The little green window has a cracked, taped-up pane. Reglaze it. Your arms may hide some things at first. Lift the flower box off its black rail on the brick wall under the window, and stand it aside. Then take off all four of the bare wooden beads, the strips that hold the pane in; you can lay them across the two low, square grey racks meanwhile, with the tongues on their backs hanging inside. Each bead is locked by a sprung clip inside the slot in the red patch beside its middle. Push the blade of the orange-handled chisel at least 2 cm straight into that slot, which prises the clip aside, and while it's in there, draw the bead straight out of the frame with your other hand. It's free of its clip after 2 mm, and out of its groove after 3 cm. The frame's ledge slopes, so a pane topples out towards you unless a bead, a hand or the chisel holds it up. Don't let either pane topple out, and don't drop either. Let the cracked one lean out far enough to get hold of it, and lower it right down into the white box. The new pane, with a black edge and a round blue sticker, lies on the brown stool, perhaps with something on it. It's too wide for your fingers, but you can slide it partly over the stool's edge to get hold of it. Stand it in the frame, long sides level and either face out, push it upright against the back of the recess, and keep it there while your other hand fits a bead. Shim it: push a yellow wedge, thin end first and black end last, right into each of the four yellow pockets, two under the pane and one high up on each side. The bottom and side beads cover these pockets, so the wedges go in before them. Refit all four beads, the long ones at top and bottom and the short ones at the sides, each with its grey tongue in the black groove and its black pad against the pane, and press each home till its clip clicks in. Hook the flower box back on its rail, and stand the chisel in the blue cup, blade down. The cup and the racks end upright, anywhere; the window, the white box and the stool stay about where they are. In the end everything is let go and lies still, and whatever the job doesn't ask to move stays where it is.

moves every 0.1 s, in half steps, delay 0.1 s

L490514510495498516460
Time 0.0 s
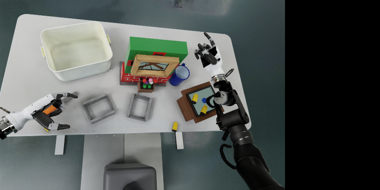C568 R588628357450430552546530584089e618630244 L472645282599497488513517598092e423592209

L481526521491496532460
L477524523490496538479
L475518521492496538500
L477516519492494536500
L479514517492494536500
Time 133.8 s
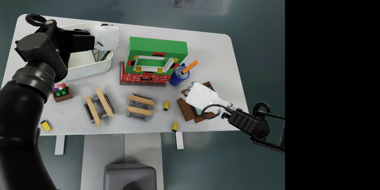C568 R582648303502599510405498530035e639559248 L491644350477591536596516522023e463577261

R520496507502502500500
R516496507
R516496507
R516496505502502500500
R516496505
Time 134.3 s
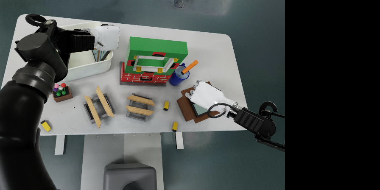C568 R586648304502599511405498531035e641559246 L491644350477591536596516522023e463577261

R510496502
R504496502
hold
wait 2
R504512496504504498500
R506524490506504496500
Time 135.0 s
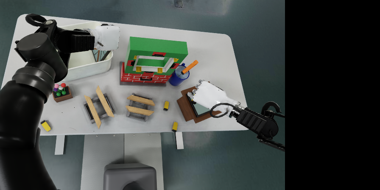C568 R588647305502599513405498532035e642559245 L491644350477591536596516522023e463577261

R505534480502504496500
R505526484
R502516490
R500512496
R498514498
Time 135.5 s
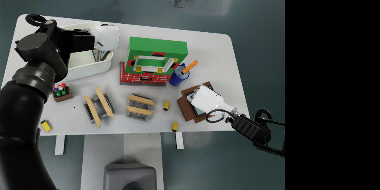C568 R589652303504599515406499534035e642562246 L491644350477591536596516522023e463577261

R500516500
R500516500
R500516500
R498514500
R498508500
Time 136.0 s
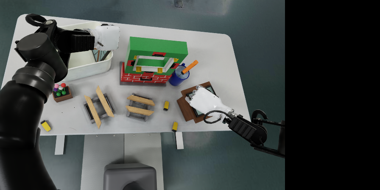C568 R589656303504599515406499534035e641564248 L491644350477591536596516522023e463577261

hold
hold
hold
R500500500502500500463
R500500500502500500463
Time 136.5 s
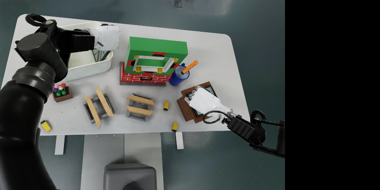C568 R589656303504599515406499534026e641564249 L491644350477591536596516522023e463577261

R500500498500500500487
R500500498498500500487
R500500498500500500487
hold
hold
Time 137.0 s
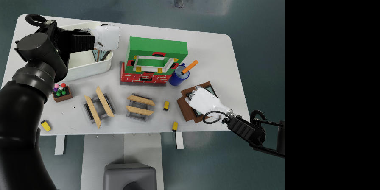C568 R589656303504599515406499534017e641564248 L491644350477591536596516522023e463577261

hold
hold
R494470498
R490440496500496500490
R464462490502486500490
R445498482504480500490
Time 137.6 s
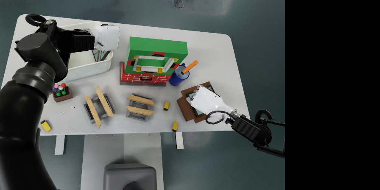C568 R587651301504599515405499532017e642561247 L491644350477591536596516522023e463577261

R435522471502476500490
R441534469500478500490
R445544472498482500490
R447548474498482500490
R447550474498480500490e475546531
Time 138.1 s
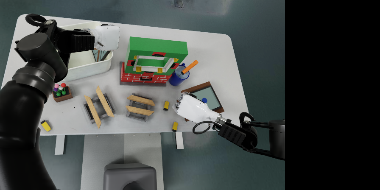C568 R574657296501599517401499515017e635565253 L491644350477591536596516522024e463577261

R449552474498482500490e477550529
R453554472498484500490
R453554472500482500490
R455552476500482500490
R463544480498486500490
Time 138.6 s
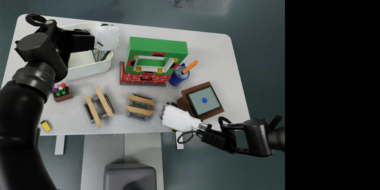C568 R562670289499599517400499499017e628576260 L491644350477591536596516522024e463577261

R473530485498490502490
R484528491
R494528498
R498526500
R500516500
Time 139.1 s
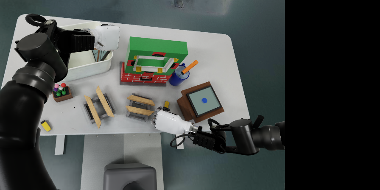C568 R557678287498599516400499493017e624583262 L491644350477591536596516522024e463577261

R498514500
R498514500
R498516500
R498514500
R498514500
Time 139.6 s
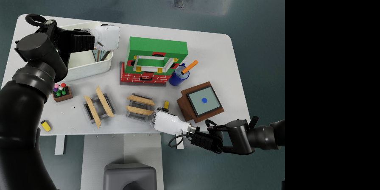C568 R557681287498599516400499493017e623587263 L491644350477591536596516522024e463577261

R498512500
R498508500
hold
hold
hold
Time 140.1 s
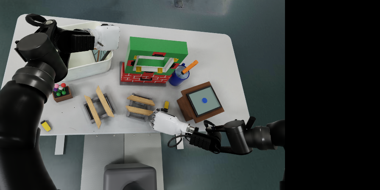C568 R557683287498599516400499493017e622588263 L491644350477591536596516522024e463577261

R500498502502500500528
R500500502500500500528
R500500500500500500519
R500500500500500500505
hold
hold
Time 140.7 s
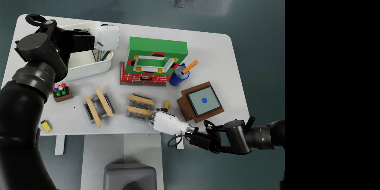C568 R557683287497599516400499493035e623587263 L491644350477591536596516522024e463577261

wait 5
R504470500498502500500
R506440500496504500500
R522432511492518502500
R537444514484530501500
R539452522482534499500
R531452529484534499500
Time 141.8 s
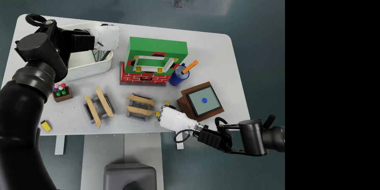C568 R563672287499600505400499509035e628577260 L491644350477591536596516522024e463577261

R526456537486534497500
R526460541486534497500
R524460543484532497500
R526458545482534497500
R526454547484534499500
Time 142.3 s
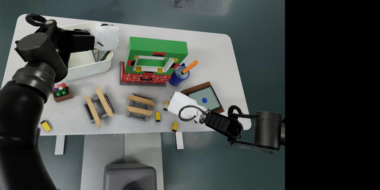C568 R570663295501599487408506539035e631569257 L491644350477591536596516522024e463577261

R528452547484532499500
R534454548484532499500
R536458548484534501500e508490490
R534470542486532501500e508498494
R531484531490526500500
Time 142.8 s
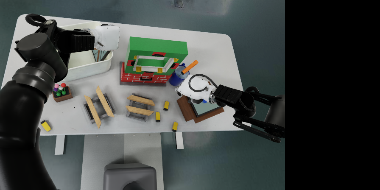C568 R578653305495595470424516563036e632563255 L491644350477591536596516522024e463577261

R527492521492518500500
R517494517494514500500
R515496515494512500500
R513498513494510500500
R514500511494510500500
